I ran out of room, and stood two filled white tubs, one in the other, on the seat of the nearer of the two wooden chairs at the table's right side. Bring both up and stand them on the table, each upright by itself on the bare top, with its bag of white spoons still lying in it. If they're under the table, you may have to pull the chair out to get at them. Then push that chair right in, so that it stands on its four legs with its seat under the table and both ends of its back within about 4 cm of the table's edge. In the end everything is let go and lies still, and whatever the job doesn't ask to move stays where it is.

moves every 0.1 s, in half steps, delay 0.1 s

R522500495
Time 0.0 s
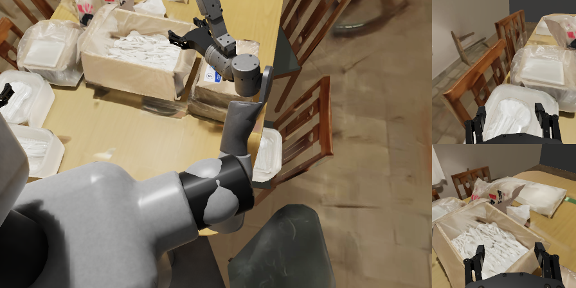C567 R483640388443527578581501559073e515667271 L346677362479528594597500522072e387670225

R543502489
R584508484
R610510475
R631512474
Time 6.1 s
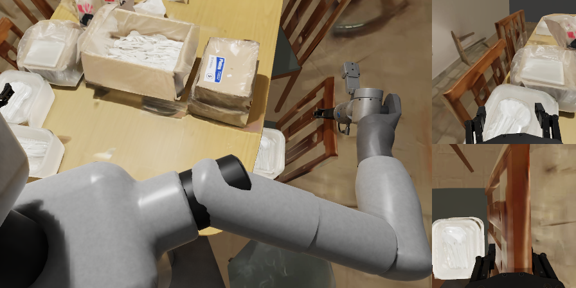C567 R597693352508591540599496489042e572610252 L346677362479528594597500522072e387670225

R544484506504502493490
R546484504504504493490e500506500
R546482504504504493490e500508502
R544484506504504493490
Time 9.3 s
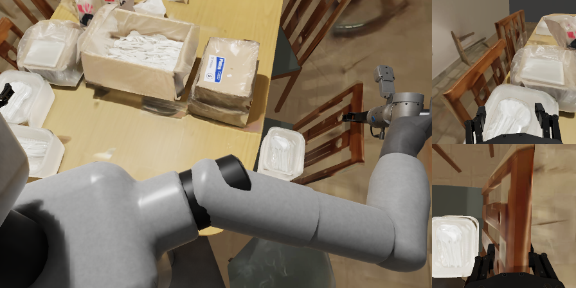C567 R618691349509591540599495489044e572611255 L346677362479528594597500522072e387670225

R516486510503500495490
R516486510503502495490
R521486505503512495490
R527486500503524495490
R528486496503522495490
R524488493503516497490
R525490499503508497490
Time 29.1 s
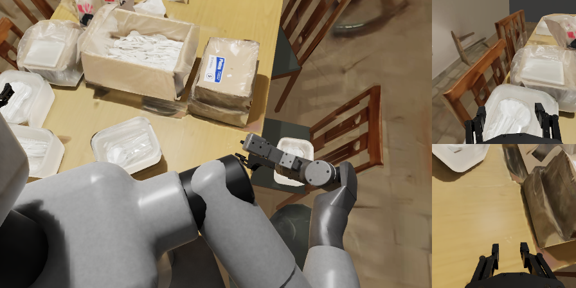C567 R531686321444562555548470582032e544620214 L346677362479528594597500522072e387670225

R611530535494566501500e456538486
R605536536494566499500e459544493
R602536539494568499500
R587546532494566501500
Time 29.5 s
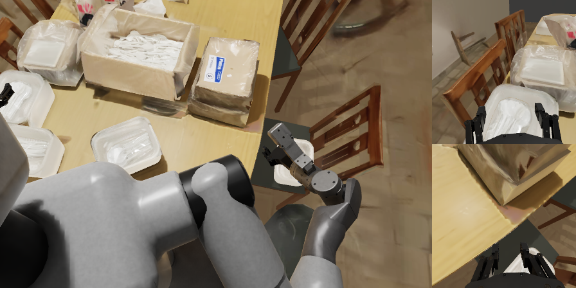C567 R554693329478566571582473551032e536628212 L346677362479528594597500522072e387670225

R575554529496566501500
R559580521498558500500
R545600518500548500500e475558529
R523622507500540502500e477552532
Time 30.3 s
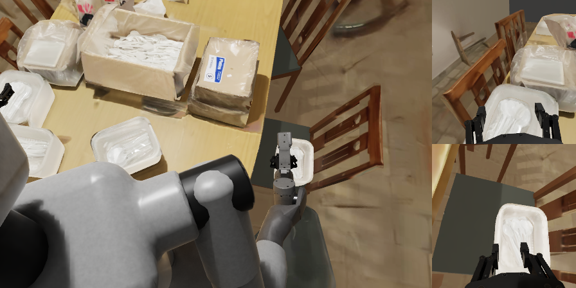C567 R571735332529567568595471488032e523649222 L346677362479528594597500522072e387670225

R490564498500512502500
R498528502500506500500
R496512501e505502505
hold
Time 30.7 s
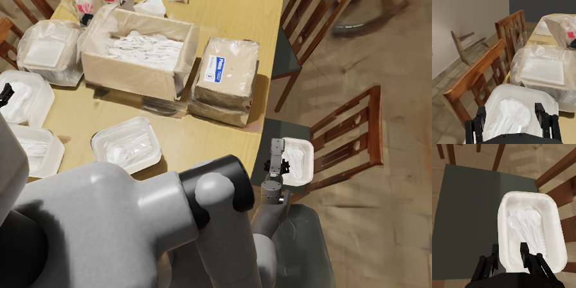C567 R570742332532568566594471483032e522652226 L346677362479528594597500522072e387670225

hold
R503502497
hold
hold
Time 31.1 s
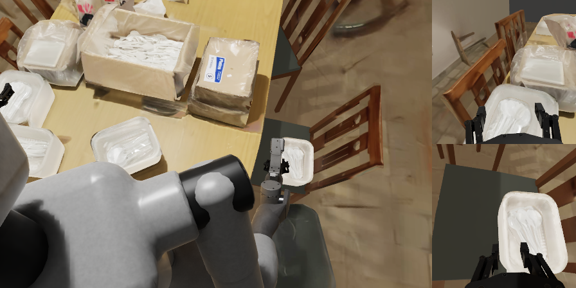C567 R570743331532568566594471484032e523653227 L346677362479528594597500522072e387670225

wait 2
R504514509
R510528521500498498500
R514548540501494496500
R518564549499492494500e538526570
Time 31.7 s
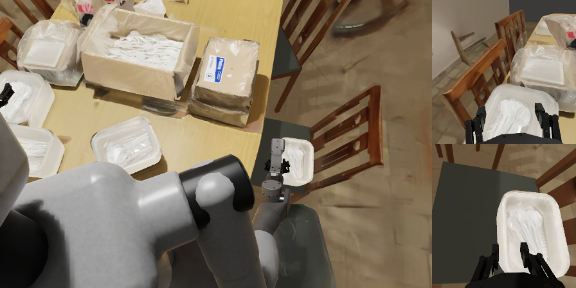C567 R572748335532567567594469486032e525655232 L346677362479528594597500522072e387670225

R517562545499492494500e535524571
R514552538499494496500
R512544527
R511536523
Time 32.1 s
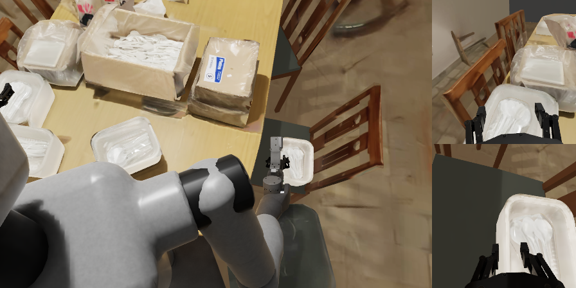C567 R576759342532566567593466489032e529659244 L346677362479528594597500522072e387670225

R508532512500500500469
R505528507500500502469
R501516504500500502481
R497508503
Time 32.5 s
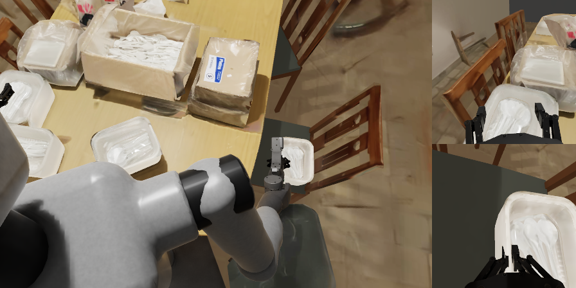C567 R579764343532566568593466488005e530661250 L346677362479528594597500522072e387670225

R492506498
R492506498
R492506498
R492506498
R492506498
R492506498
R492506498
R492506498
R492506498
R492506498
R492506498
R490488498
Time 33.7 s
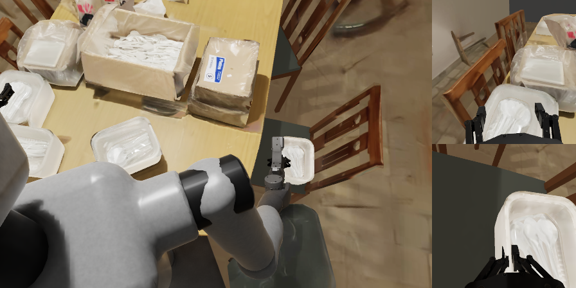C567 R579764344532566568593466488005e530661249 L346677362479528594597500522072e387670225

R488470499
R484448498
R488432499500498498498
R488404499503498495498
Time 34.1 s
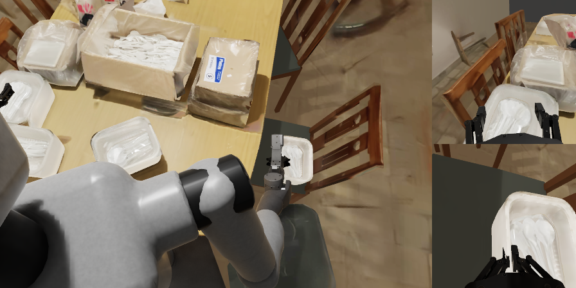C567 R576755343532568567594467490004e530658241 L346677362479528594597500522072e387670225

R485386495502500492498
R481372492502500492498
R479366491502498492498
R479368483502486492498
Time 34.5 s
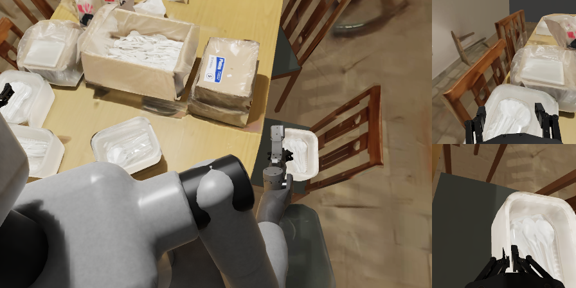C567 R572732340535566566592462490004e531649227 L346677362479528594597500522072e387670225

R479368477503476495498
R482374461501462496498e553384428
R480378452500448498498e561362436
R485388447499446496498
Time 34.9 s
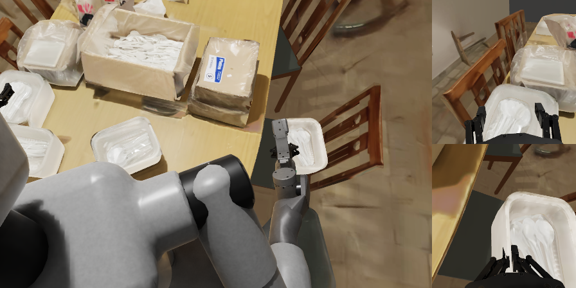C567 R566707334515565575591462514004e536631215 L346677362479528594597500522072e387670225

R489396448499452494498
R492422463499464496498
R497448477499476496498e487472483
R498474491500488498498e482504490
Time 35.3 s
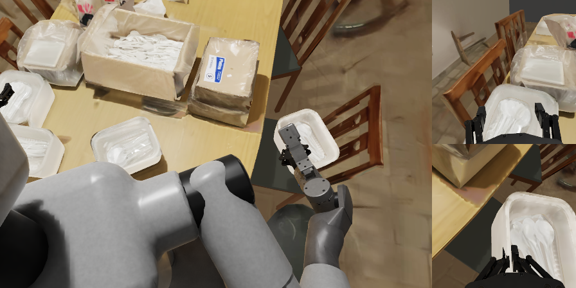C567 R563691326495566575583461540004e541613208 L346677362479528594597500522072e387670225

R502486502
R499494506
R499494504
R497494503
R497496503
R497496503
R497496505
R497496503
R497496503
R497496503
R497496503
R497496503
R491496496500488500498
R487496487500478500498
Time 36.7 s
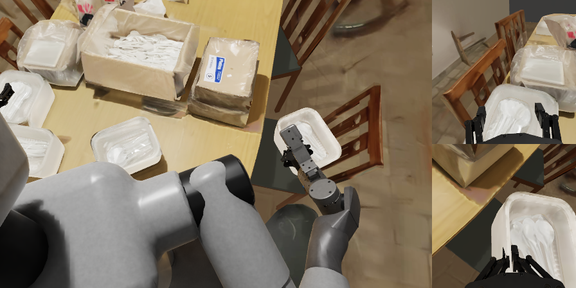C567 R562689326492564576581460542004e539614208 L346677362479528594597500522072e387670225

R483500465498460498498e503502503
R474502449498444498498e506510508
R474498449500440500498
R474498449500438500498
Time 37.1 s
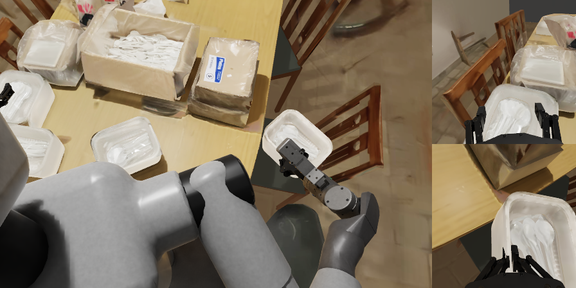C567 R555689317464564567559460570004e543614210 L346677362479528594597500522072e387670225

R470500452500436498498e536518533
R465502455498434498498e537522537
R437498471502444500498
R410498472500452500498
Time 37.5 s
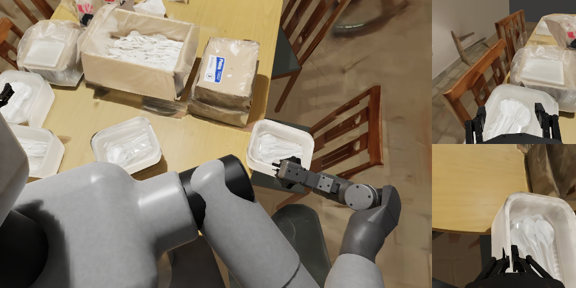C567 R546689307438565544521460589004e549615215 L346677362479528594597500522072e387670225

R380502477500458500498
R367502491500462500498
R361498498502466502498
R363498498502466502498
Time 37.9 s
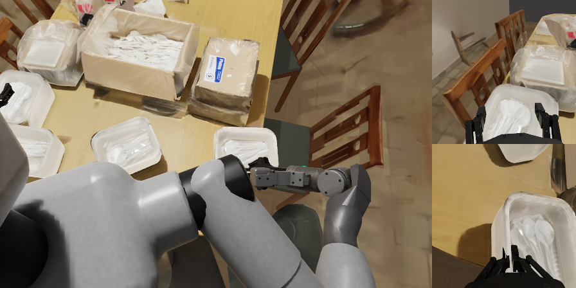C567 R520690304429566525495460592004e551616217 L346677362479528594597500522072e387670225

R392502498502472502498e521510525
R418504500502478502498e526506528
R458516497498488502498
R480520500
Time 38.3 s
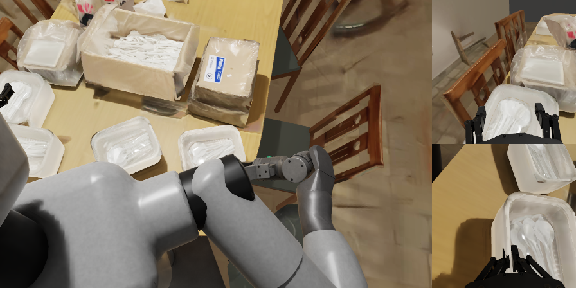C567 R503691303425565513481460590004e553619221 L346677362479528594597500522072e387670225

R496526501500502500526
R498526502500502502526
R498518500500502502519e505504507
R500508500
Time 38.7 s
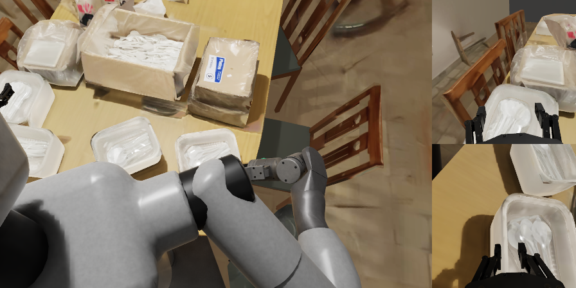C567 R502695304425564515482459589028e553621222 L346677362479528594597500522072e387670225

R503504497
R503504497
R503504497
R501502496
R501502496
R500502498
R500502498
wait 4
R508482492
R514462485
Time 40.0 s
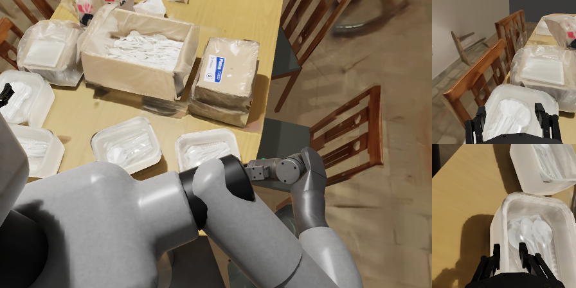C567 R503694303425564514483460590028e554618221 L346677362479528594597500522072e387670225

R531442482498504498506
R545430483498508500506
R583442506494530501509
R612460531487550501506e477478472
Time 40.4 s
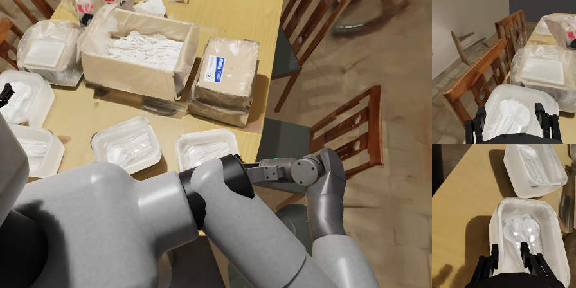C567 R512681302425563521493461592035e553610217 L346677362479528594597500522072e387670225

R630470541485558503509e475500476
R628468549489560504506
R631472548489560504509
R632476544489560504506e491514496
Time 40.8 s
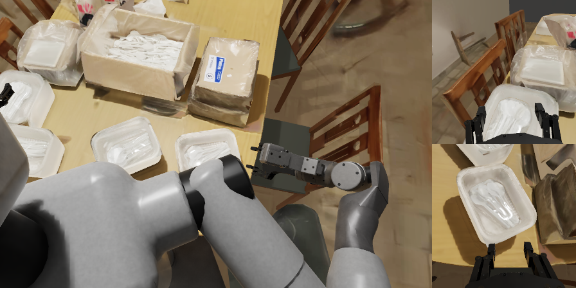C567 R537674312437563545534471589045e550608214 L346677362479528594597500522072e387670225

R632482544490558506508e492532500
R628480549496556509505
R631488548498554510507
R633494546498554510505
